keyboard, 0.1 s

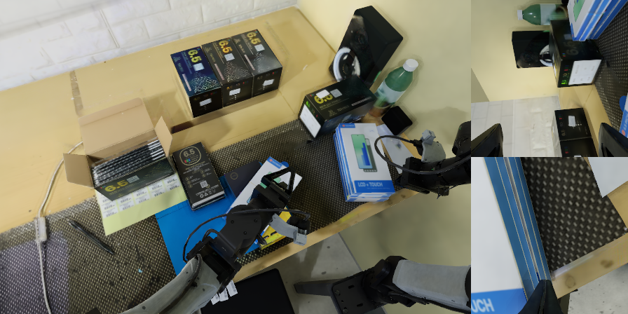R 424 629 243, -15 96 22, 95 20 -23, 0. L 112 536 210, 64 14 76, -9 99 -11, 67. Camera 701, 0 90 45, 100 0 0

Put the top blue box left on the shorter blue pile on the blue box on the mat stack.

L> d27 f6 w3 q3 x4
